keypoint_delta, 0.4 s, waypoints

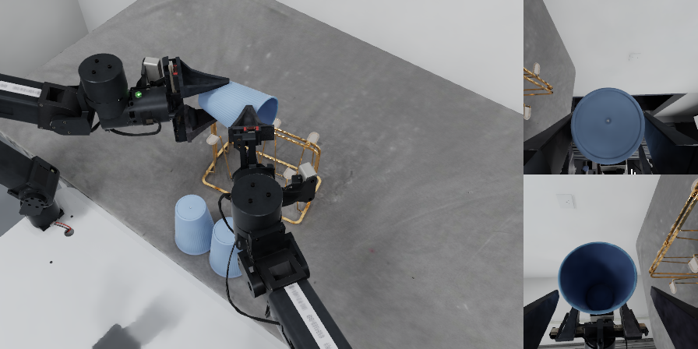R -14 601 502, -6 3 100, 1 100 -3, 98. L -58 594 571, 98 2 19, 2 -100 -2, 64. Camera 896, 1 82 58, 100 -1 0

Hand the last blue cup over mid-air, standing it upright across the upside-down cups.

R497498539499490497494499502 L500500500499540501501460499
